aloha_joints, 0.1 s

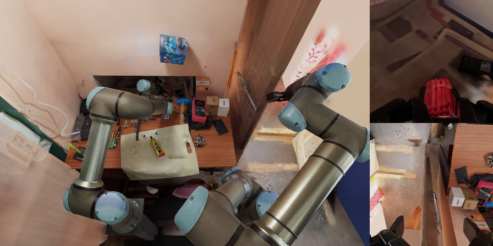R joints 45 -128 112 -96 -71 -41, 371 -366 504, 48 -1 -88, -1 100 -2, 87. L joints 75 -31 82 -179 -102 200, 840 165 24, 52 -36 -78, -61 -79 -4, 39. Camera -164 17 1155, 55 1 -84, 0 -100 -1
[1.311, -0.540, 1.423, -3.117, -1.782, 3.490, 0.45, 0.791, -2.231, 1.950, -1.679, -1.242, -0.716, 1.00]

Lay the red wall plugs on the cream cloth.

[1.281, -0.615, 1.570, -3.273, -1.686, 3.335, 0.00, 0.791, -2.231, 1.950, -1.679, -1.242, -0.716, 1.00]
